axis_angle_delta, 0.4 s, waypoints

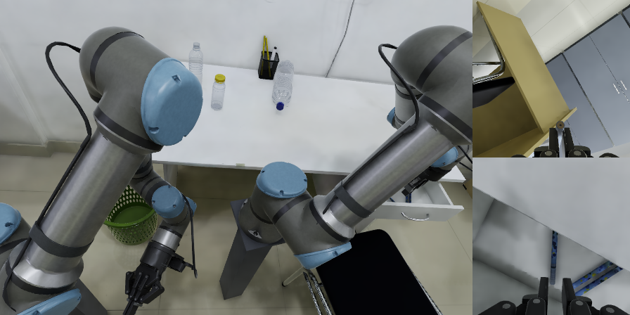R 6 -896 699, 0 1 -100, 20 -98 -1, 16. L -131 95 638, -78 57 -26, -62 -64 45, 7. Camera -332 0 1478, 58 -29 -76, -28 -95 15

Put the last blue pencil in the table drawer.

right position: 0.0 0.0 0.0; rotation: 0.59 -0.16 0.79 0.1; gripper: 1.6
left position: 16.7 -9.0 12.6; rotation: 0.17 -0.56 0.81 25.9; gripper: 0.0
